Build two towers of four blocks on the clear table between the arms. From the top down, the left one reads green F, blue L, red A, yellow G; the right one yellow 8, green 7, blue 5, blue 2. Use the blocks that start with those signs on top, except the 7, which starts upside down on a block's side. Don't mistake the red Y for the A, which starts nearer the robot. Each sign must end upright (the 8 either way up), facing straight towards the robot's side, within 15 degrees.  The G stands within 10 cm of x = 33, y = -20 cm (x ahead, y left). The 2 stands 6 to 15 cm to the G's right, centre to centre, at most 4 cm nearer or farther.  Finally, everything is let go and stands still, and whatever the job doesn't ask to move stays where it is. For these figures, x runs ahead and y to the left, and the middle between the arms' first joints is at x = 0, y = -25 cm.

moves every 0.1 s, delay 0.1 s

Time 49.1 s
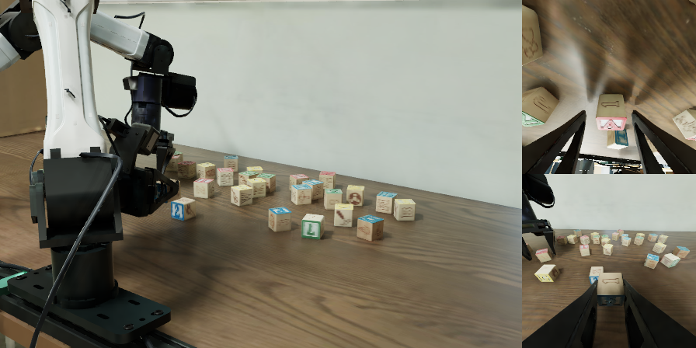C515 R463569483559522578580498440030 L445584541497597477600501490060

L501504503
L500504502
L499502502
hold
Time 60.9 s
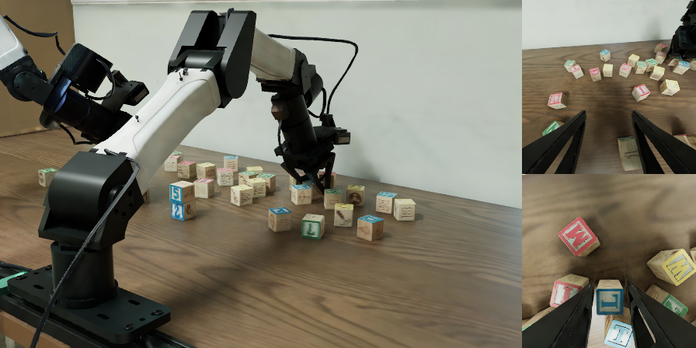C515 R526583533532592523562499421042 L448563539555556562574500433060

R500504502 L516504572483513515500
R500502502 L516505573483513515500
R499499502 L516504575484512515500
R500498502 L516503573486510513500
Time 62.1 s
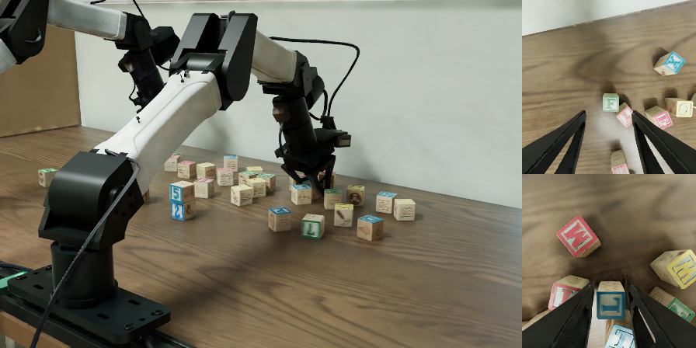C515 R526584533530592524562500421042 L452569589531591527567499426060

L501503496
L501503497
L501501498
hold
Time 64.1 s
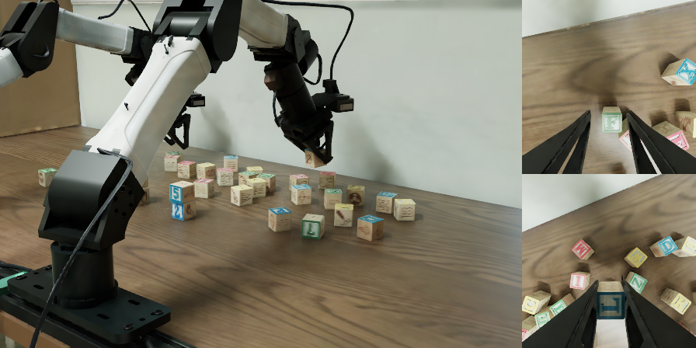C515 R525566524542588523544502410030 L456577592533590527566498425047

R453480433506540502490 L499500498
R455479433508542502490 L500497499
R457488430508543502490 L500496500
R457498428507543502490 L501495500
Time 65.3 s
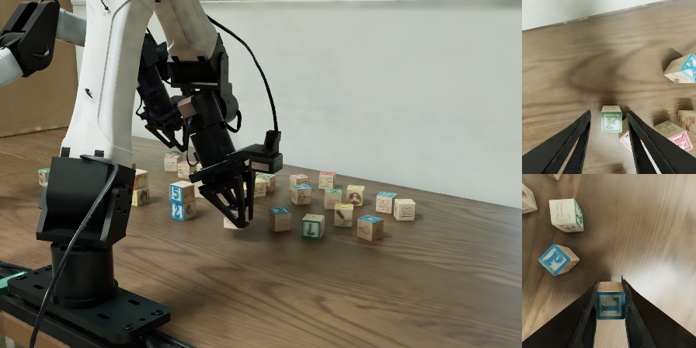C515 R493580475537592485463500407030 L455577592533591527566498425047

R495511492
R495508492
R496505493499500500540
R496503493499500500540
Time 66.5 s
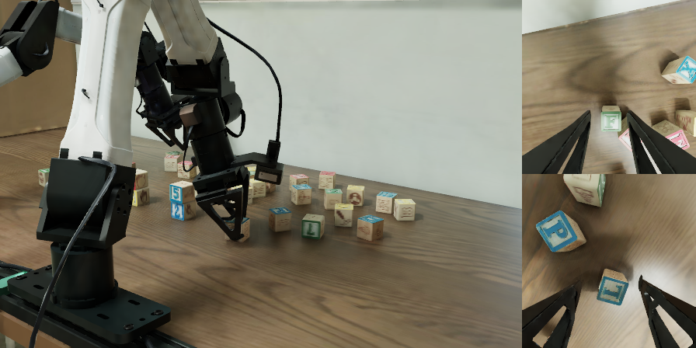C515 R490582476524597501503500400078 L455577592533591527566498425047

R493500496495440518500
R495497499495439517500
R496496502492440516500
R498498504491441515500
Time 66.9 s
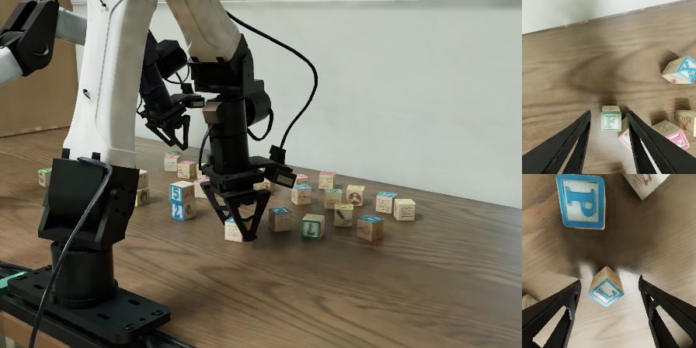C515 R490583474504600500554498416078 L455577592533591527566498425047

R496500504489447514500
R496499504489453513500
R495500503491465510482
R494500501494474507482
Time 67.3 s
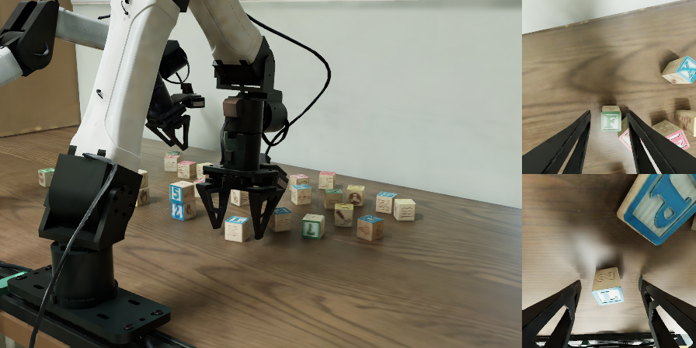C515 R490584474492598484586499449069 L455577592533591527566498425047

R495499499497484505492
R495497500499490503500
R495497501500493502500
R495497500499495501500
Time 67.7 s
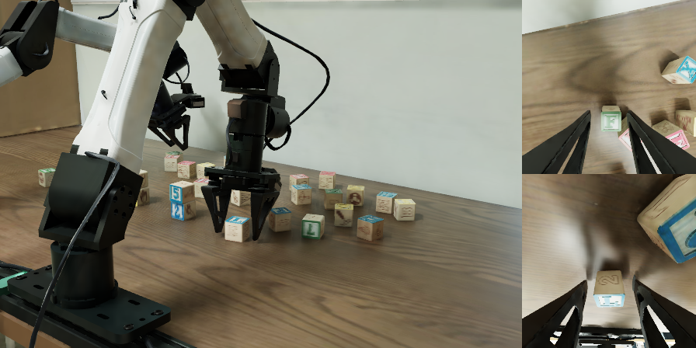C515 R490584474491598481591501458061 L455577592533591527566498425047

R495497500499496501500
R495497500499497501500
R497497500
R499498500
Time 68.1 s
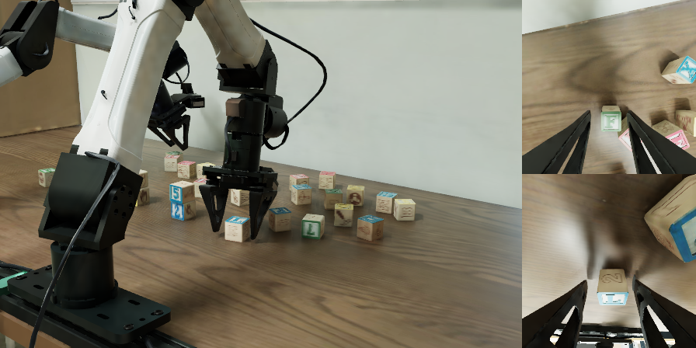C515 R489584473490598480592501461061 L455577592533591527566498425047

hold
hold
hold
hold
R500499501501500500460
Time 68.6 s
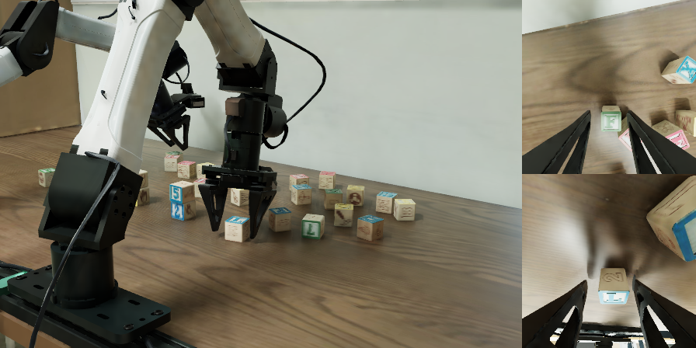C515 R489583473490597480592501461061 L455577592533591527566498425047

R500499501501500500460
R500498501501500500480 L500501500
R500499501501500500490 L500502500
R501484503505501498490 L500506500
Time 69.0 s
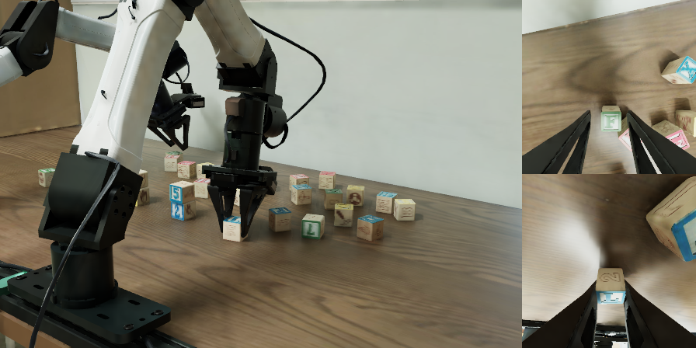C515 R489583473490597480592501461030 L456577592533590527566498425047

R503470505509503496490 L501509499
R497459505516507492490 L500513498498500502500
R491454502520511489490 L500515498498500502500
R477466499525514484490 L499518499498500502500
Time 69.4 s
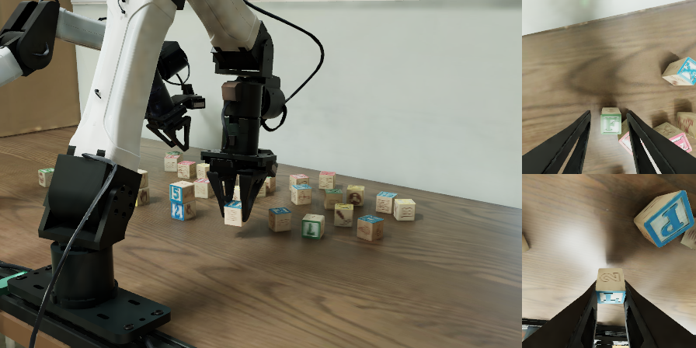C515 R488573475497600493591500459030 L456578592533590527566498425047

R467480499529517480490 L499521499498500503500
R459487498533518476490 L499523499497500503500
R460487499536519474490 L499525499497500503500
R462489503537518472490 L498524499497500503500
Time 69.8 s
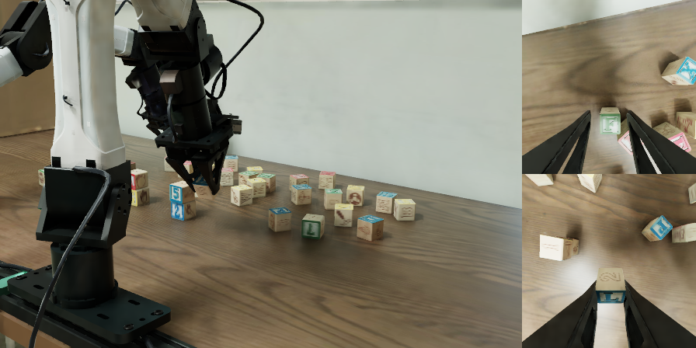C515 R473567480521592534588497453030 L456578592534590527566498425047

R466493506536517471490 L498524499497500503500
R468493512535516470490 L498523499497499503500
R471490516534514468490 L498523499497499503500
R470492522533514472490 L498523499497500503500
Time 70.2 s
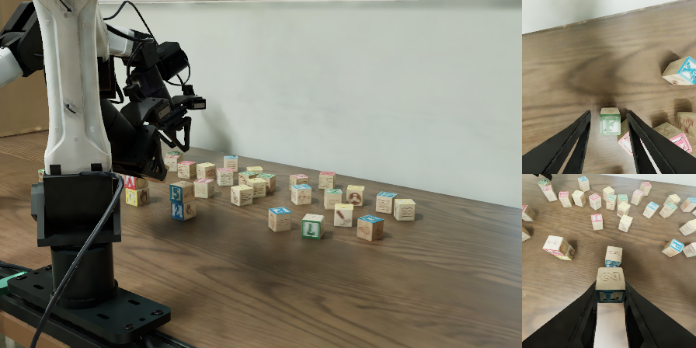C515 R452565491542560568587496450030 L456578592533590527566498425047

R469494523531512475490 L498523499497500503500
R480498515525512482490 L498520498497500503500
R489498509518511487490 L498511499
R502495502510509492490 L500502501
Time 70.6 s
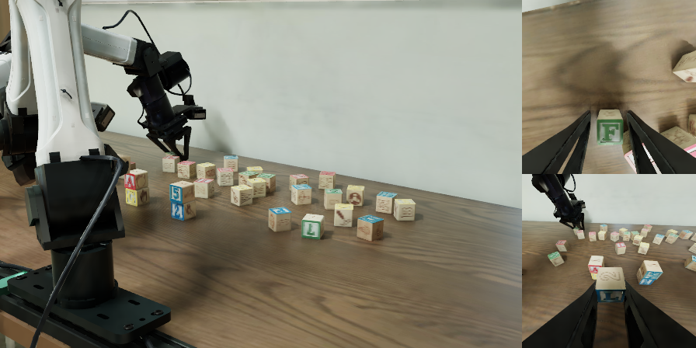C515 R439566501553527581584500445030 L455584591531592524566498425047

R506495498504507494490 L501497502
R508494497502505496490 L501498501
R506495498502504498490
R505497498502503499490
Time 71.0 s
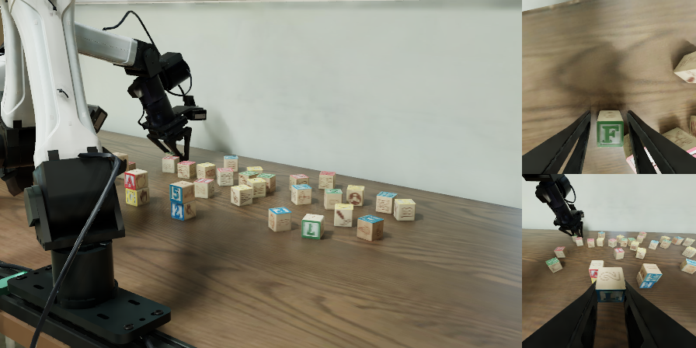C515 R439565501556523579582498443030 L456583592531592525566498425047

R504497498502503499490
R503498498501503500490
R503500498
hold
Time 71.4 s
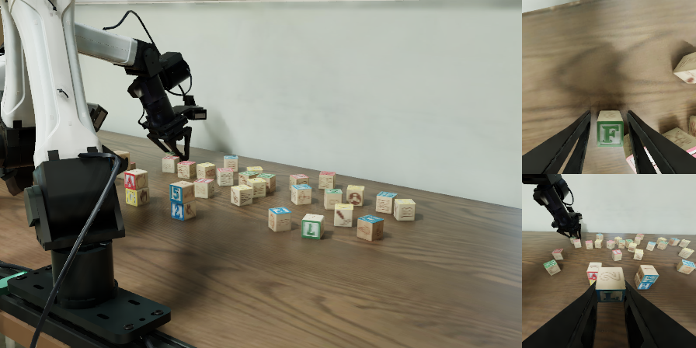C515 R440564500558522578580497441030 L456583592531592525566498425047

hold
hold
hold
hold
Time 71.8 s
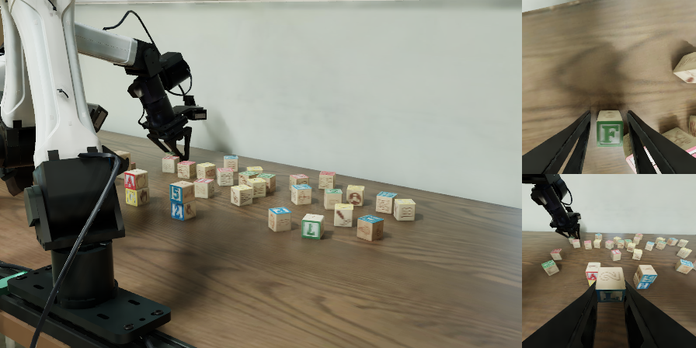C515 R440564500559522578580498440030 L456583591531592525566498425047

hold
hold
hold
R499498509500498499490 L500500500500500500472
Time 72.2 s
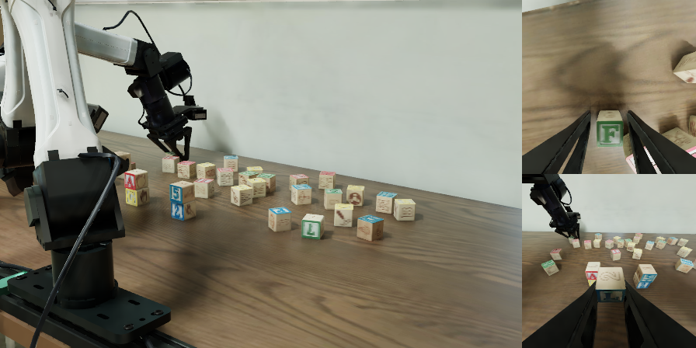C515 R440565500559522578580498440030 L456583591531592525566498425047

R498498517499497499490 L500500500500500500472
R501500529499497499490 L500500500500500500487
R506504536498498499490 L500499500500500500491
R510506540 L500486503502500498491
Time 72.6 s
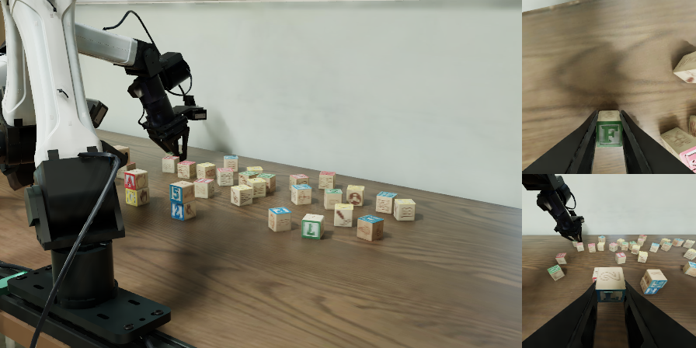C515 R440563508558521578580500440030 L456583591531592524566498425029

R509506540498499499490 L500471506504499496491
R508509531 L499460508506498494490
R507514520498499498490 L499449510507498493490
R505515510497499498490 L496434508508492492490
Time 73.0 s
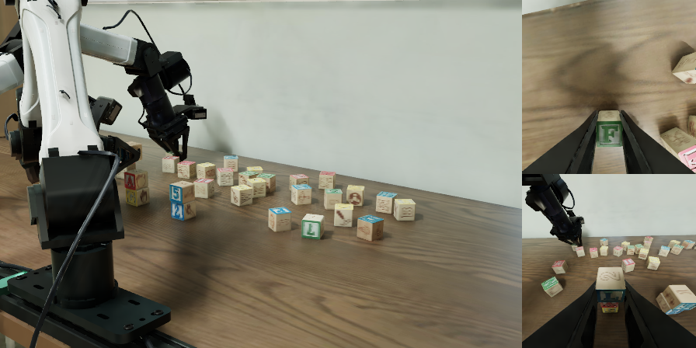C515 R442565518559521578579501439030 L456581592533591526566498425029

R503512506497499498490 L493426506509486491490
R503507504 L487438487506474492490
R503505503 L483454469503465494490
R503505503 L483477441498459496490
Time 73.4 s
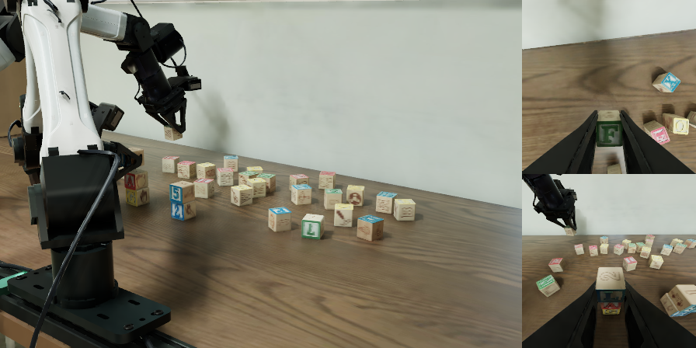C515 R442567518559521578579500439030 L454565590532587537578498437029

R503504503 L486490424497455495490
R503504503 L485509417495457498490
R503503502 L482522420495459501490
R501502502 L481527439496467502490
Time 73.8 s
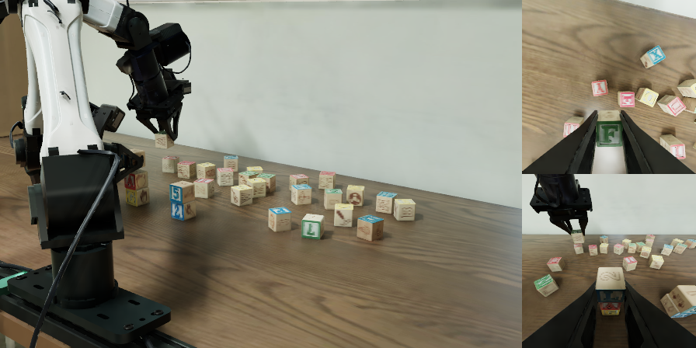C515 R443568519559522578580499440030 L454569561516591539594498466029

L480527454498474502490
L484520476501482500490
L487515493503487498490
L491509502503491498490
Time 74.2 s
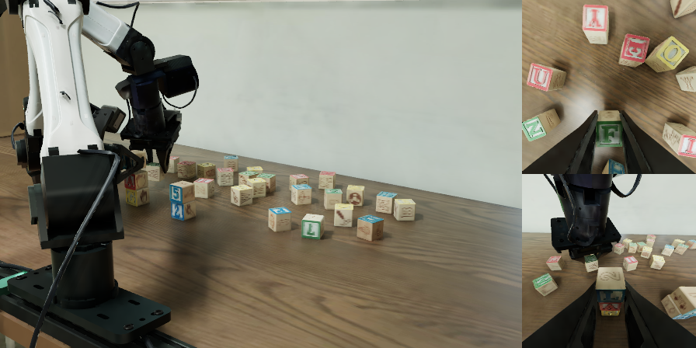C515 R443568519559522578580498440030 L451580548507592538599500483029

L490509502502493499490
L490508502502495500490
L488509501501496501490
L488507501501496502532
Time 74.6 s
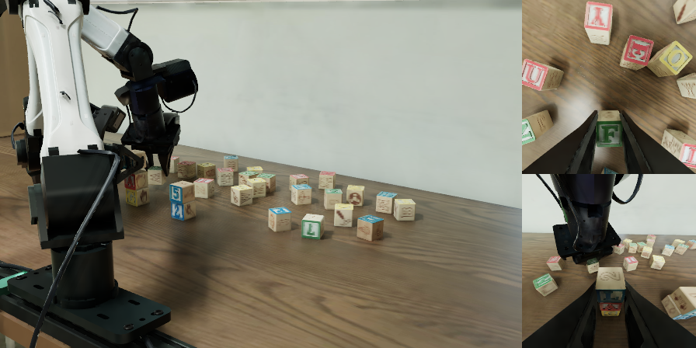C515 R443568519559522578580498440030 L451581549508592539599498486029

L489505501501496502532
L491505499499497501519
L493505497497498500500
L497505494490500499500
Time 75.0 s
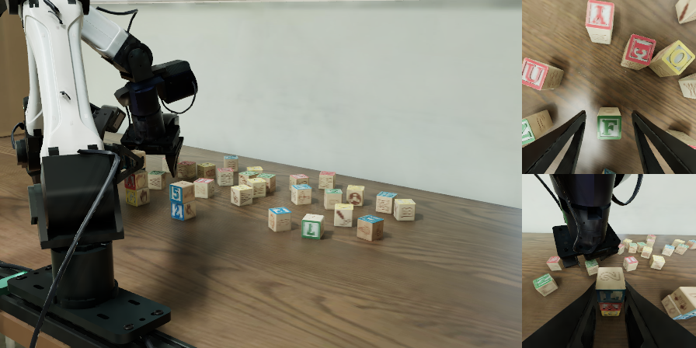C515 R443568519559522578580498440030 L451581549507592539599498486060

L500504490483501498500
L502502491474501498500
L503499495468500499500
L501500500465499500500
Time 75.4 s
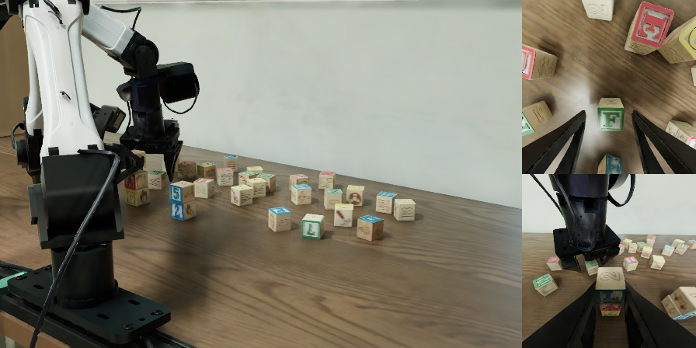C515 R443568519559522578580498440030 L449583545502599516599500487060

L501504502466498501500
L500507501473498501500
L501508500480499500500
L502503498488500498500
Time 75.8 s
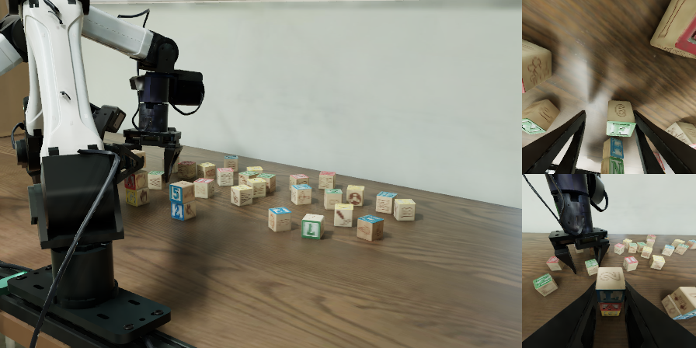C515 R443568519559522578580498440030 L447585545494599485599505490060

L504499500494500496500
L502497501497499496500
L500497501498499497500
L498498501
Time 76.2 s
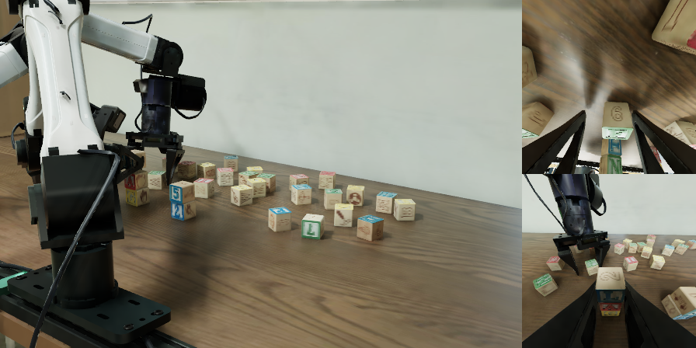C515 R443568519559522578580498440030 L448586545495598481599503488060

L498498502
L497498502
L498498501
L499498499
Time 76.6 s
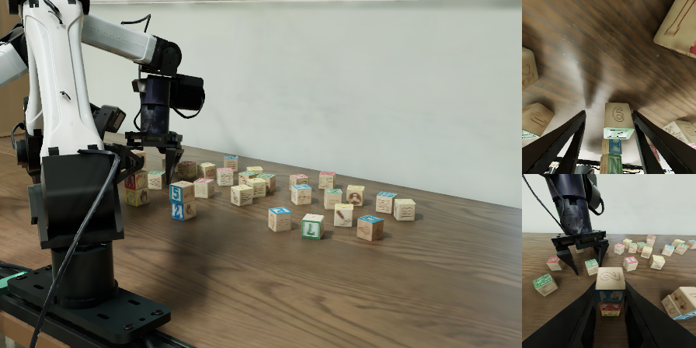C515 R443568519559522578580498440030 L448585545497598480599501490060

L499498498
L499498499
L500497500
L501496500
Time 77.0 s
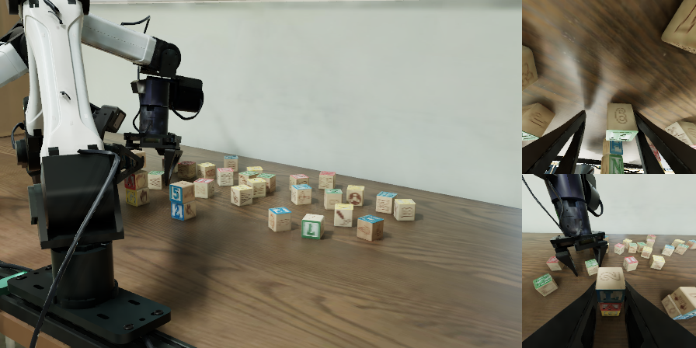C515 R443568519559522578580498440030 L447586545496598479599502490060

L501496500
L501496501
L501496501
L501496501
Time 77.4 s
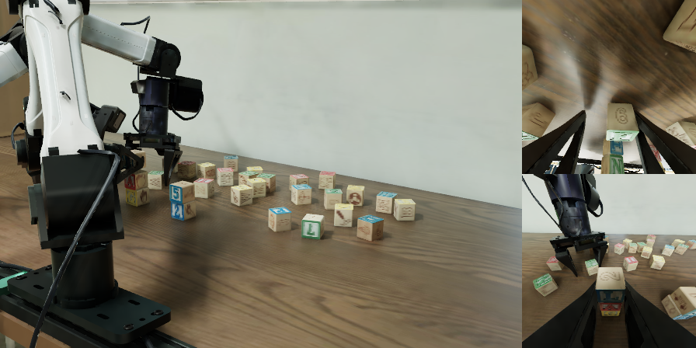C515 R443568519559522578580498440030 L447586545496598479599501490060

L501498500
hold
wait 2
R501504499
R501509499
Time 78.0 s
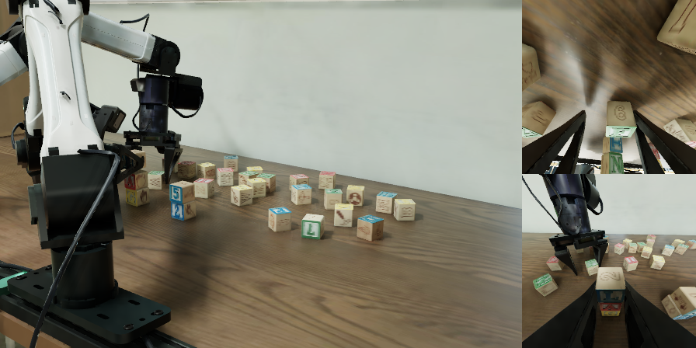C515 R443568519559522578580499440030 L448585545497598479599501490060

R501509499
R501507499
R501502499499500500531 L500500500500500501460
R501502499499500500531 L500500501500500501460
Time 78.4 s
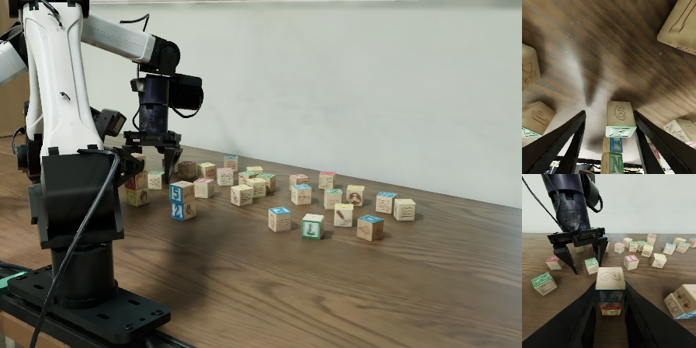C515 R443569519559521578580499440042 L448585545497598479599501490039

R501501499500500500517 L500500502501499500480
R502500498500501500500 L500500503501499501491
R498489494504502502500 L500483504506500500491
R494478490507503503500 L503467507510500498491
